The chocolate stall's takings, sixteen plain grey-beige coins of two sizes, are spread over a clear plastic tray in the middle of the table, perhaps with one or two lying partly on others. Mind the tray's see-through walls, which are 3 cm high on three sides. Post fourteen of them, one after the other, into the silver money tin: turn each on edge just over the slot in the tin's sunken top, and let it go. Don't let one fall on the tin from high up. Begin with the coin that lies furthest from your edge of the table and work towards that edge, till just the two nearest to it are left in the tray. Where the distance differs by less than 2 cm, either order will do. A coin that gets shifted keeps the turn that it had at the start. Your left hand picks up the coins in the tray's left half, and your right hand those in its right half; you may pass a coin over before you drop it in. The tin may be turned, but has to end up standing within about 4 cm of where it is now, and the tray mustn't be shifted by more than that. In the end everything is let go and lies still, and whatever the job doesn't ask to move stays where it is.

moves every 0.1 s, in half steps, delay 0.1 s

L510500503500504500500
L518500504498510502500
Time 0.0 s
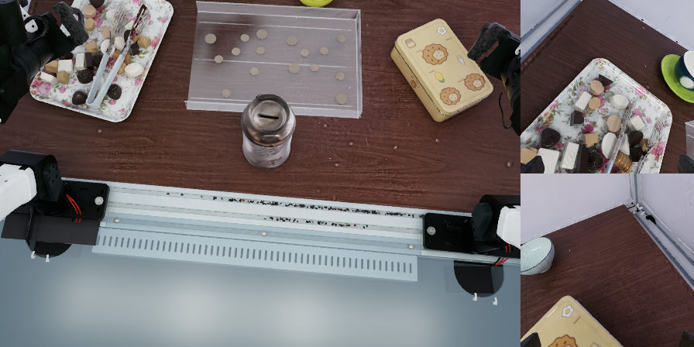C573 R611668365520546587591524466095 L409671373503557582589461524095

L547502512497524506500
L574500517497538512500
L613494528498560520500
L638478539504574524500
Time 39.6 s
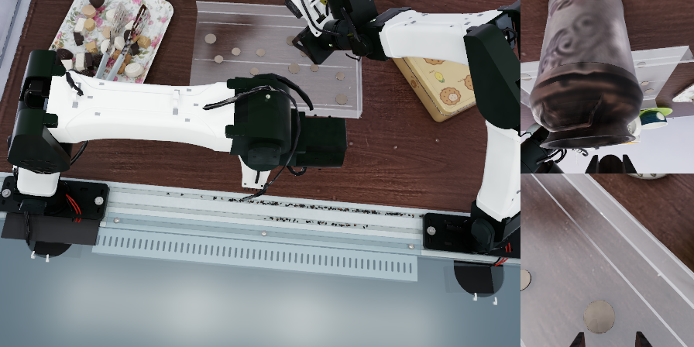C573 R523702388452575546568498574035 L501664326500579561401493508017

R465502513505496510500 L527490508508504483500
R465502513503496510500 L529482507508504481500
R465502511503496510500 L527486506506502481500
R467504511503496510500 L525482506506502481500
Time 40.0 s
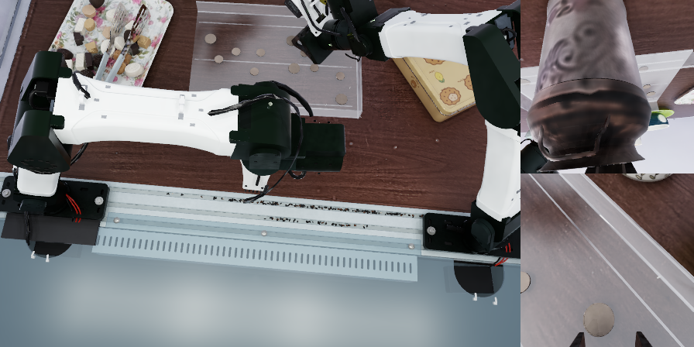C573 R522701388451574546568498574035 L501668327500579562401493509017

R470504507503496508500 L525476506506502481500
R480502504503496506500 L522472504506502483500
R488496503 L522470504504502484500
R496492504 L520470504504502484500
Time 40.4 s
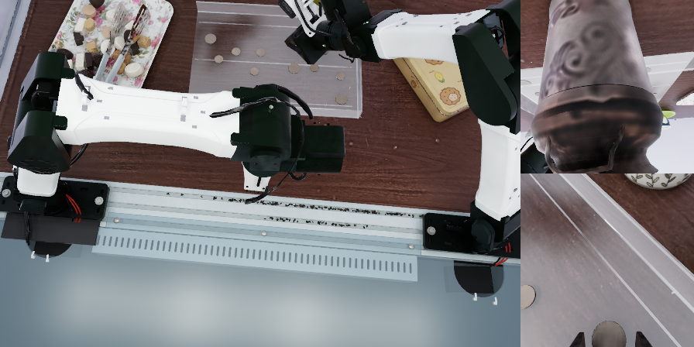C573 R518703389448572546566500575035 L502668327500578562401493509017

R500496502 L520470504504502484500
L518470504505502486500
R504502500 L514472503505502487500
R504502500 L510472503505502489500
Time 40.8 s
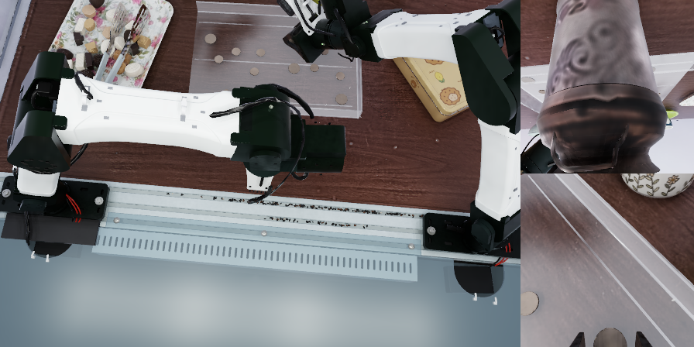C573 R518702389447571546566500575035 L503668327503578563400496509017

R504502500 L508476501503502492500
L506482501503502494500
R504502500 L504490502
L504498500
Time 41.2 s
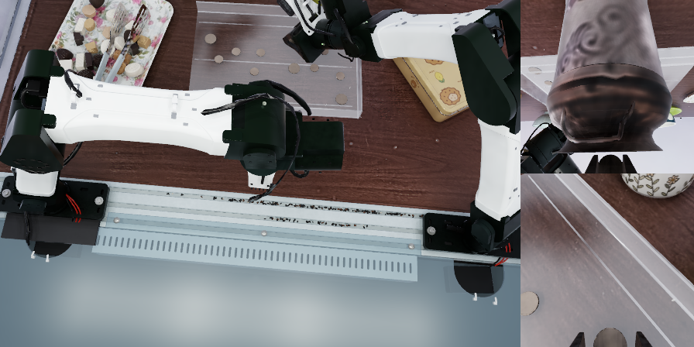C573 R518702389447571546566500575035 L504665327506577564400500510017

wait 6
R502508498
R504514498 L500502498
R504520498 L498502496
R504526496 L498502496
R504528496 L498504496
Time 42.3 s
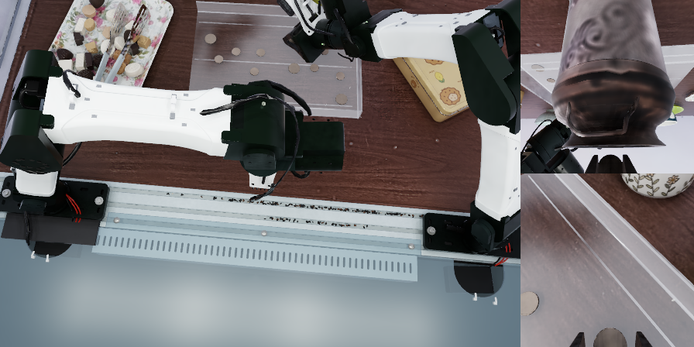C573 R518702390447571546566500575035 L504664327507576564401501511017

R503526494 L498504496
R505520493 L498504498
R505518493 L496504498
R507518493 L496504500
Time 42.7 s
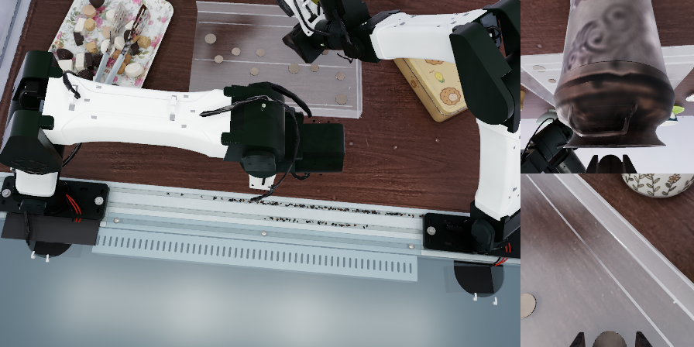C573 R518703390447571547566500575035 L504664326507576564401501511017

R507518493 L496504500
R505518491 L496504500
R505518491 L496504500
R505518491 L496502500
R505518493 L496504500
R505516493 L498504500
R502510498 L498502500
R502506498 L496502500
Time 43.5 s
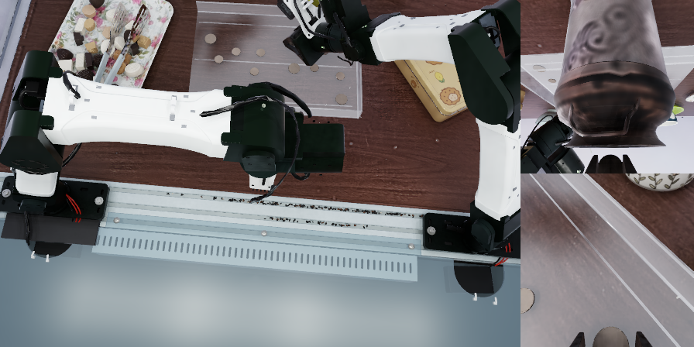C573 R518704389447571547566500575035 L504664326507576564401501510017

R502508498 L498502500
R504508498
R504506498
R504508498
R502506496
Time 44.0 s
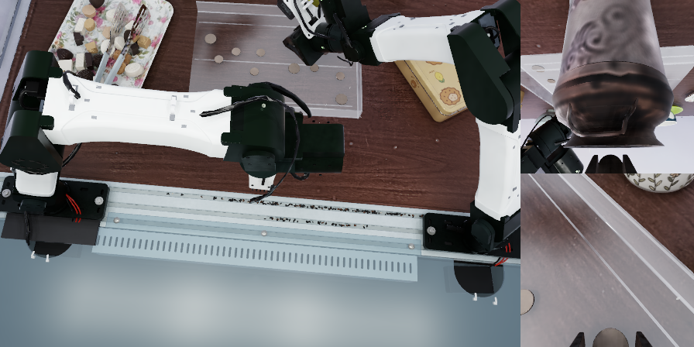C573 R518704389447571547566500575035 L504664326507576564401500510017

R502506496
R502506496
R504506498
R504506498
R504506498
R502506498
R504506498
R502506498
R502506498
R502506496
R502506498498502498495 L500502500500500500518
R504506498498502498495 L500502500500500500518
R504504498498502498492 L500502500500500500514
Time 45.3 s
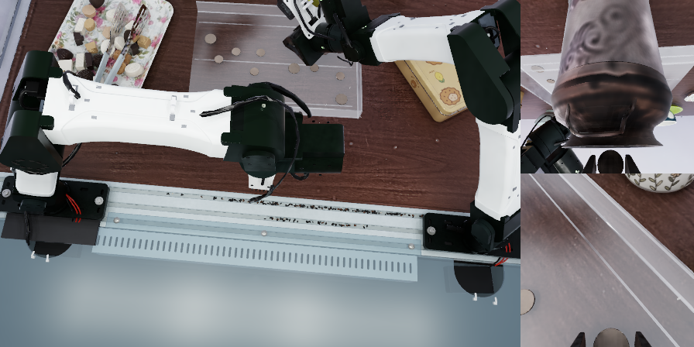C573 R518704389446571546566500575031 L504664326507576564401500510034

R506502499498502496492
R504502500498502496492
R506502499500502496492
R506502501500502496492
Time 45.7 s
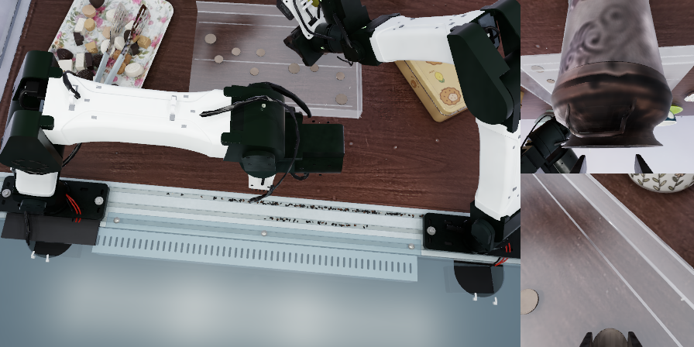C573 R517704389446571546565501576024 L504664326507576564401500510034

R506502501500502496495
R506502501500502496495
R504502500498502496506
R506502499
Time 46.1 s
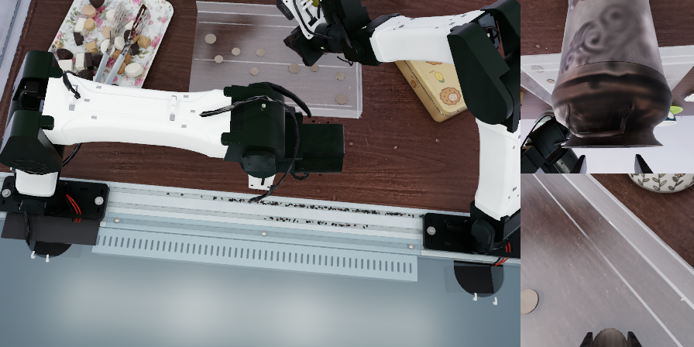C573 R517704389446571546565501576024 L504664326507576564401500510034

R506502501
R504500502
hold
hold
hold
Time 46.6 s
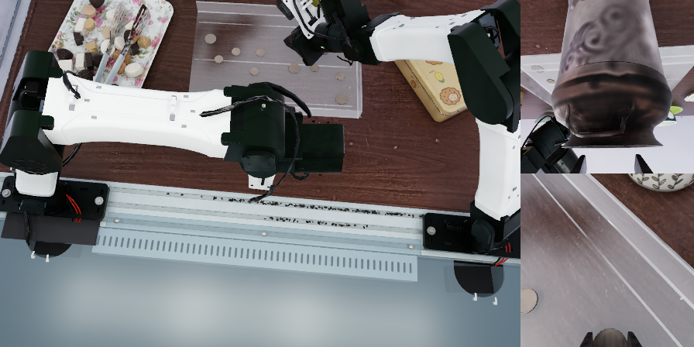C573 R518704389447571546565501576024 L504664326507576564401500510034

L500494500
L500486500
R504490500 L492466503498496496500
R504480500 L484448503495492494500
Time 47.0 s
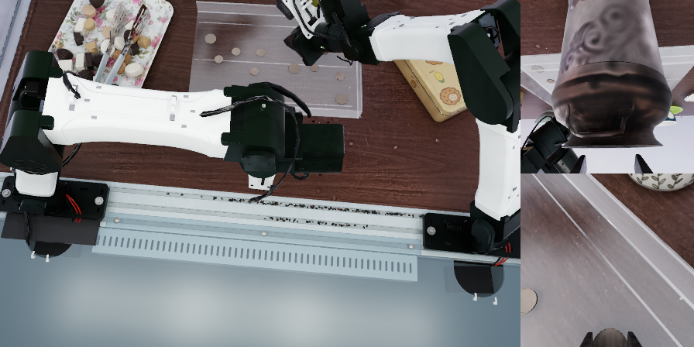C573 R518704389447571546566500575024 L504664326507576564401500510034

R515458491500502500500 L459434516489472473500
R526434481 L436428526482452455500
R549406461502504502500 L415440538472430434500
R559378448505504508500 L408448551466414419500
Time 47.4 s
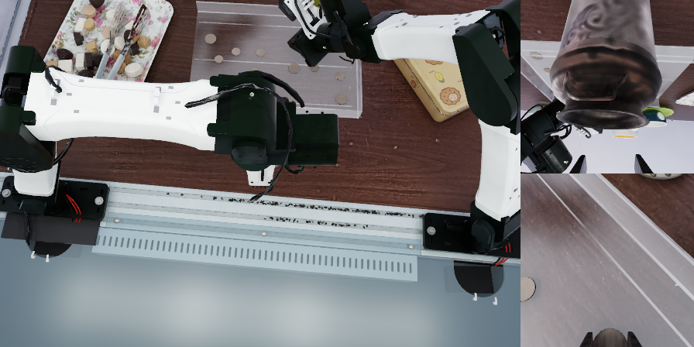C573 R525703383454578542568500573024 L496656330508579561402518489034

R563346438513500507500 L417472556463402409500
R552320437521494508500 L435492554463396403500
R537320424529476487500 L455510554463394399500
R530338409531458463500 L467518557464392397500
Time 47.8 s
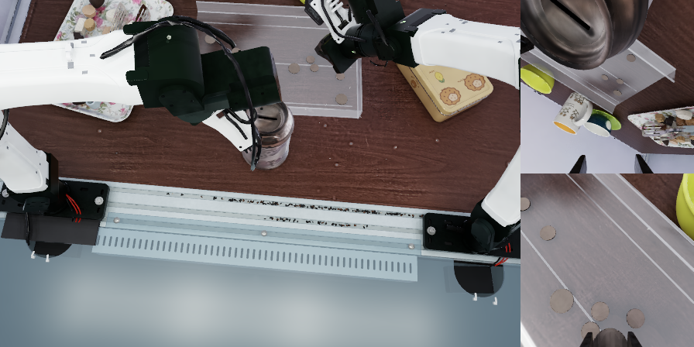C573 R535686374458579544569496573024 L482656338509583555427543447034

R515368404530438437500 L478520564466392395500
R495384402529422423500 L486518570468392393500
R480388415532412417500 L495522575470394392500
R479396422532406415500 L501524580472396392500
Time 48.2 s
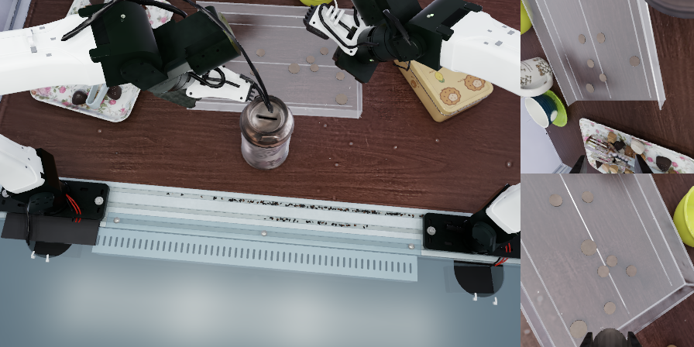C573 R537672358476588541535469588024 L473664349515585551486553416034

R475408430530404417500 L510530587476400394500
R470424440528404417500 L517530593478404396500
R465440449525408421500 L525530596485412401500
R459446452523412426500 L531526600489420405500
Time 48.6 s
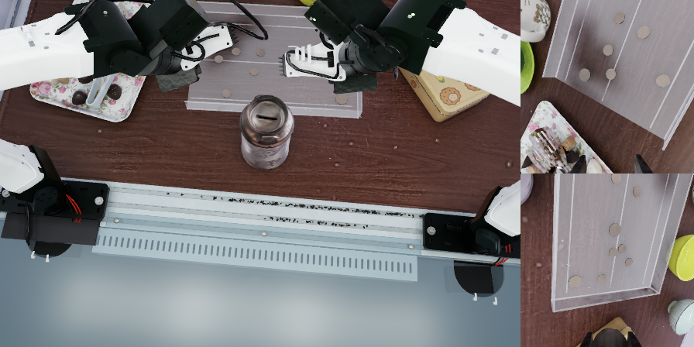C573 R532662347497590544474457586024 L468675360521583551547537420034

R454446456524416434500 L539528597492434414500
R450446460523420440500 L539534597493444424500
R447450465521426446500 L541534591496456436500
R443454469519430450500 L540528587501464444500
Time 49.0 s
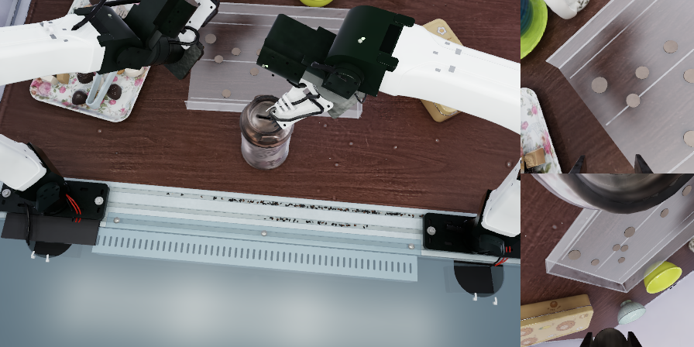C573 R526658339511585552428470563024 L468685373526579555578516440034

R439460472520436456500 L539524579504474455500
R439464470518440460500 L537522573507480463500
R437468472517448466500 L532518565507488471500
R437470472515452470500 L530516562510492477500
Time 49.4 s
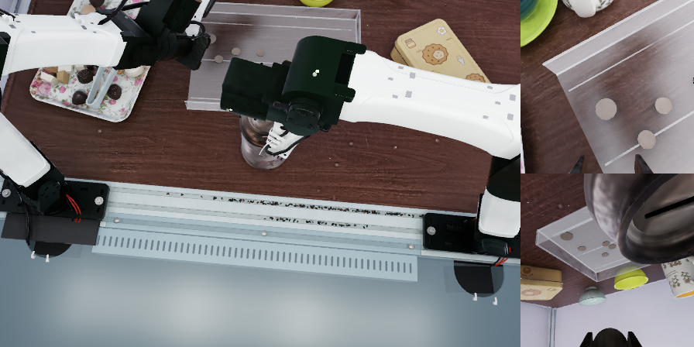C573 R518656334516577562407490536024 L471694381528577557586506450034

R437474476512460479500 L529512556510494481500
R439480475511464485500 L529508554510496481500
R444486477507472493500 L529502548510496483500
R446490479506478499500 L529496548510498483500
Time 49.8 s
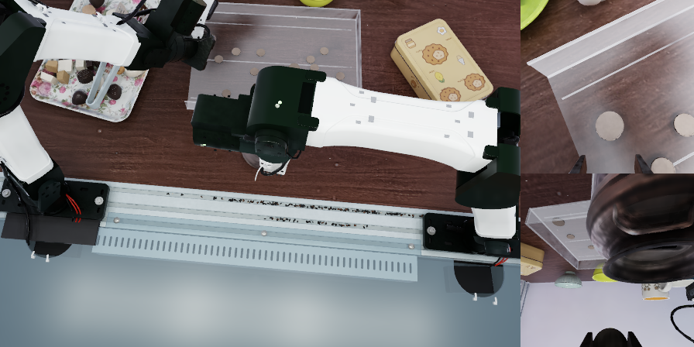C573 R510656330516571568402504519024 L471702385527577557588505452034

R452494482505486508500 L528488542510498483500
R456496484503490512500 L528482540512500483500
R465500487501494516500 L525478536510500483500
R467502491500494518500 L521480530509500485500
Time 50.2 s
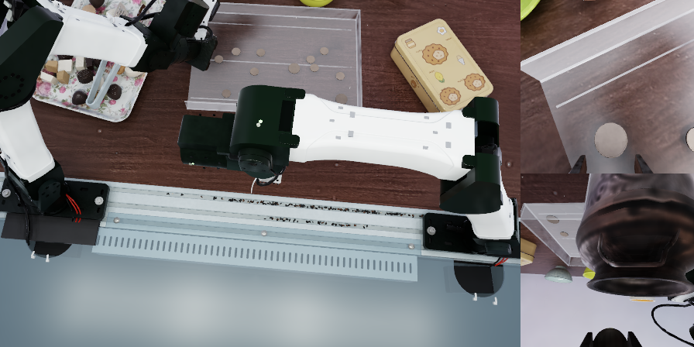C573 R507658328516570570401509513024 L473704387528576559588504453034

R469506493500496518500 L519480526507500487500
R471514495500496518500 L516480525507500487500
R473514494500496518500 L516480523507500489500
R473514494500496518500 L516480523505500489500
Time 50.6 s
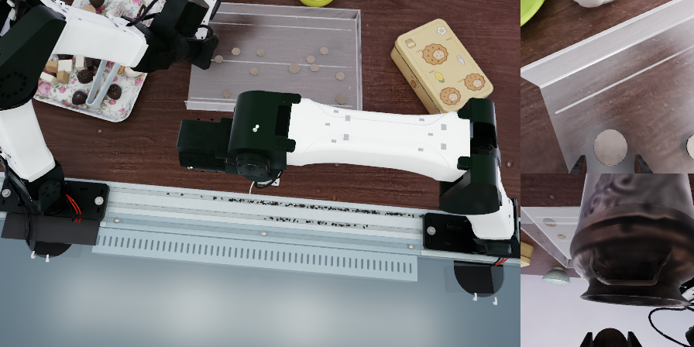C573 R506662328516570570401509513024 L473704387529575560588503453034

R473506494500498520500 L514480523505500489500
R473500494500498520500 L514480521505500489500
R475496494500498520500 L512482517505500491500
R477498494500498520500 L511484509505502493500
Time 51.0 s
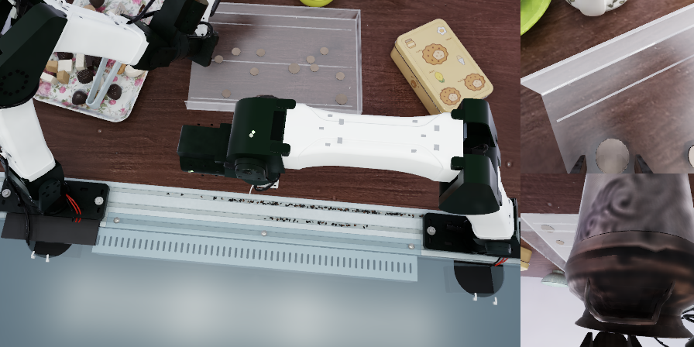C573 R506664328516570570401509513024 L474703389531574561589501454034

R477494494500498520500 L509490505
R477490494500498520500 L504494502
R475484494500498520500
R477482494500498520500
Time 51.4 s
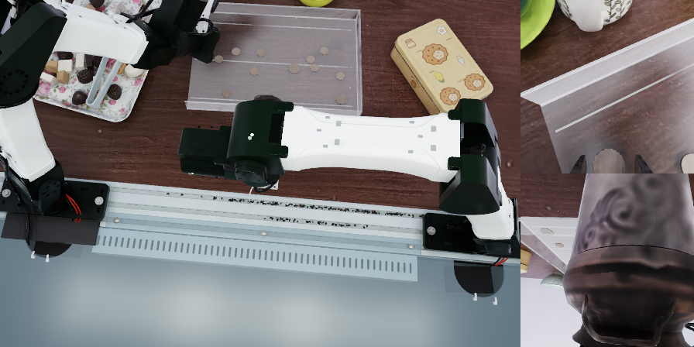C573 R506666328516570570401510513024 L475702390533572561588500453034

R477482494500498520500
R479482494500498518500
R485482493499498516500
R491484495499498512500
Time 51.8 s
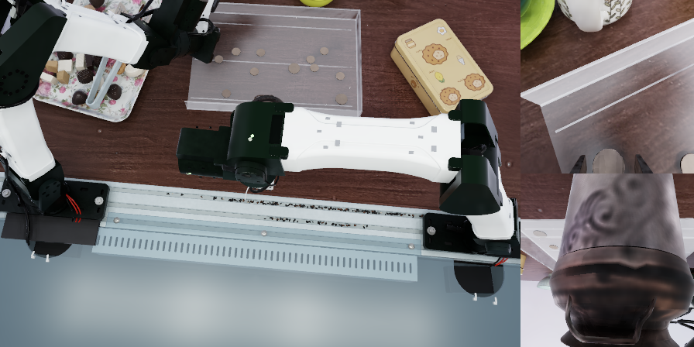C573 R504665328511570571401503512024 L475702390533572561588500453034

R498488496499500508500
R498494498
hold
R500508498
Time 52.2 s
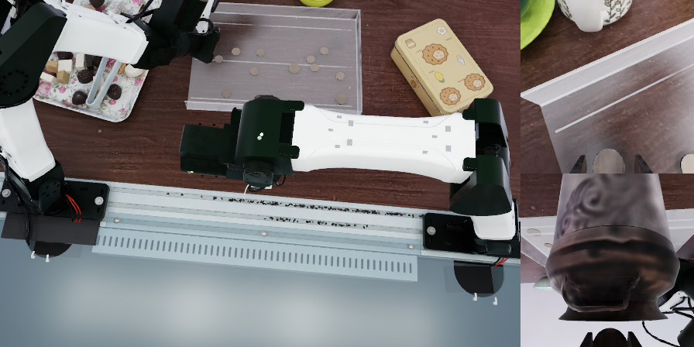C573 R504663328509570571401500512024 L475702390533572561588500453034

R500506498
R500506498
R498506500
R498506500
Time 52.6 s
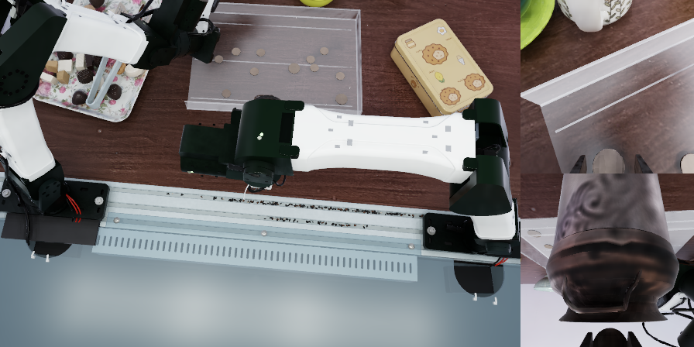C573 R503663327509571570401500512024 L475702390533572561588500453034

R498504500
R498504500
hold
hold
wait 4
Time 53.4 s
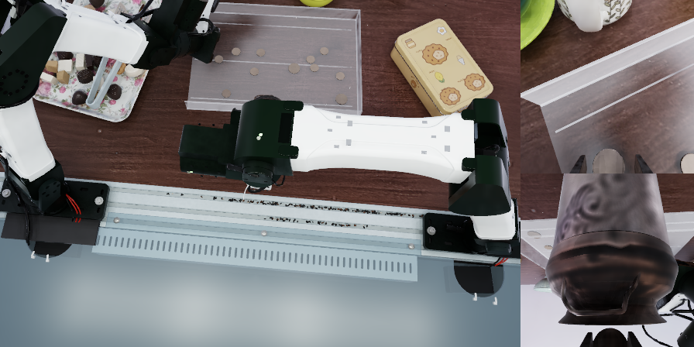C573 R503664327509571570401501512024 L475702390533572561588500453034

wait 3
L498506498
R502500498 L498512500
L498518500
R500500496 L496524500
L496528500
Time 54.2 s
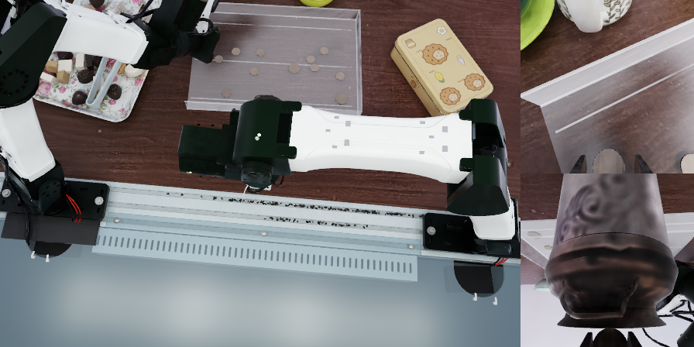C573 R503664327509571570401501512024 L475701390533571562588500453034

L494528499
L492528497
L489526495
L491526495
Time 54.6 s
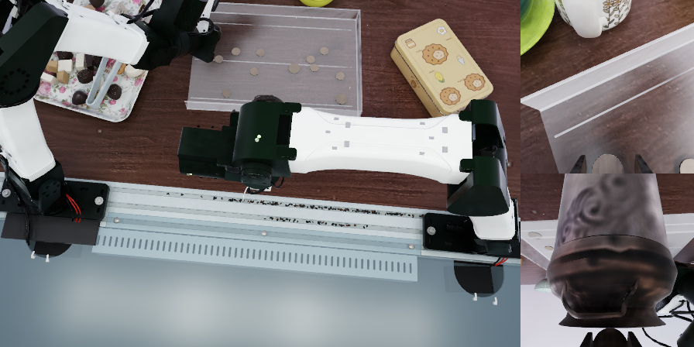C573 R503664327509571570401501512024 L475701391534571562588500453034

L491526495
L491526495
L491526495
L491524495
L494518497
L498508500
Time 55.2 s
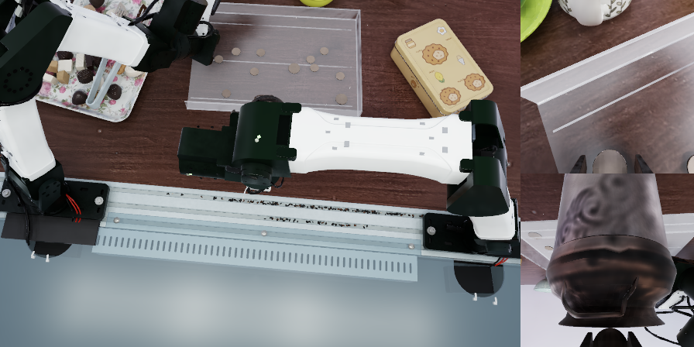C573 R503664327509571570401501512024 L474704390533572562588500453034

hold
hold
L498504498
L498504498
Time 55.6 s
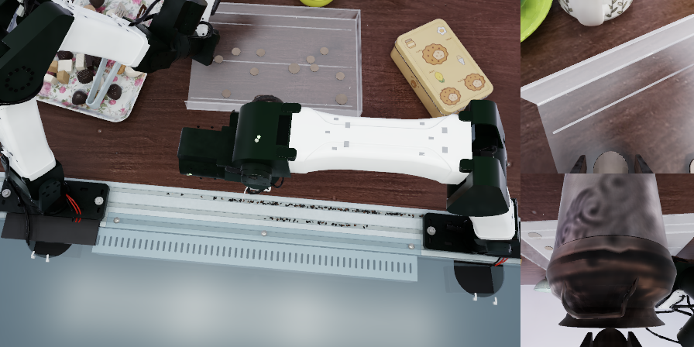C573 R503664327509571570401501512024 L475704391533571562588500453034

L498504498
L498504498
L498504498
L498502498
L498502498
L498502498
L498502498
L498502498
L498502498
L498502498
L498502498
L498502498
L498502498
R500498500500500500514 L498504498498498500495
R500498500500500500512 L498504498498498500495
R500498500500498500509 L498504498498498500492
L502502496498500500492
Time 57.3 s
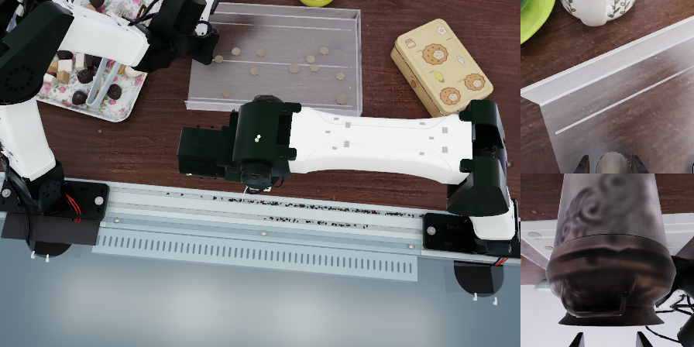C573 R503663327509571570401501512035 L474704391533571562589500454029

L502502496498500500492
L503502494498500500492
L503502494498500500492
L503502494498500500495
